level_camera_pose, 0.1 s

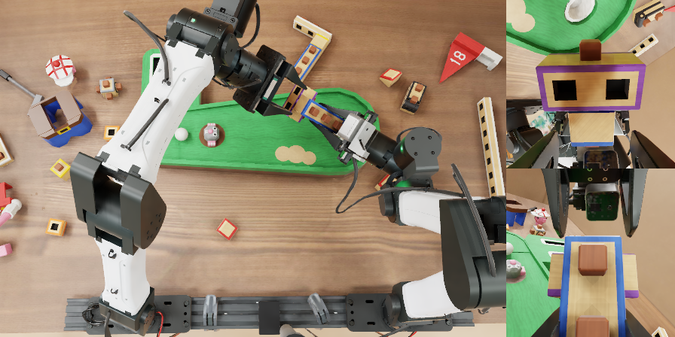R 117 730 318, -83 0 56, 51 -43 75, 31. L 64 684 329, 75 65 -12, 51 -44 74, 47. Camera 907, -1 96 28, 100 1 0
R529682330417500556551457575031 L516671332575565488551456574047

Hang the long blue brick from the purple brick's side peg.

R529682330417500556551457575019 L516671332575565487551457575045
